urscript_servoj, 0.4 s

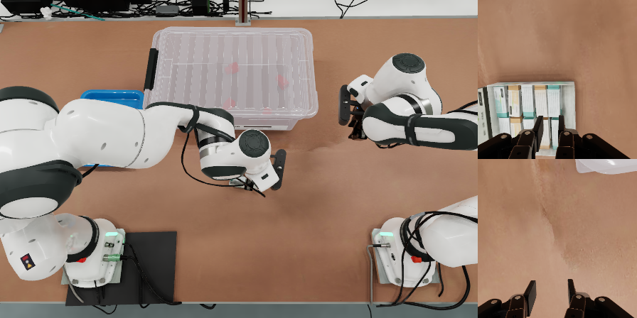R joints 26 -16 -1 -157 1 141 -57, 347 -359 152, 0 0 -100, 99 -13 0, 42. L joints -58 20 -13 -123 16 145 19, 206 -13 90, 8 -2 -100, -98 19 -8, 22. Camera -82 21 1040, 35 1 -94, 0 -100 -1
servoj([0.4504, -0.2714, -0.0104, -2.7392, 0.0156, 2.4637, -0.9998]) # right
rq_move(136) # right
servoj([-1.0126, 0.3553, -0.2355, -2.1530, 0.2807, 2.5269, 0.3265]) # left
rq_move(194) # left

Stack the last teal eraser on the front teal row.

servoj([-0.9088, 0.0307, -0.2673, -2.4009, 0.0659, 2.4419, 0.5424]) # left
